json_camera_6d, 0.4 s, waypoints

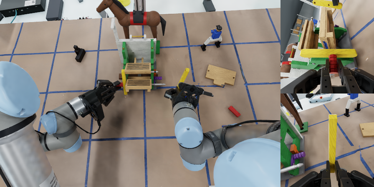R 167 -15 784, 9 -43 90, 96 27 3, 13. L -99 -35 788, 74 -46 49, 4 76 65, 20. Camera 791, -5 -40 -91
{"right": {"position": [0.167, -0.015, 0.784], "rotation": [0.254, -0.861, -0.441, 0.963, 0.268, 0.032], "gripper": 0.013}, "left": {"position": [-0.099, -0.035, 0.788], "rotation": [0.675, 0.462, -0.576, 0.040, 0.756, 0.653], "gripper": 0.020}}

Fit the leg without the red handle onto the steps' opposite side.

{"right": {"position": [0.129, -0.009, 0.785], "rotation": [-0.029, -0.890, -0.454, 0.999, -0.006, -0.051], "gripper": 0.000}, "left": {"position": [-0.100, -0.035, 0.788], "rotation": [0.673, 0.457, -0.582, 0.038, 0.764, 0.644], "gripper": 0.000}}
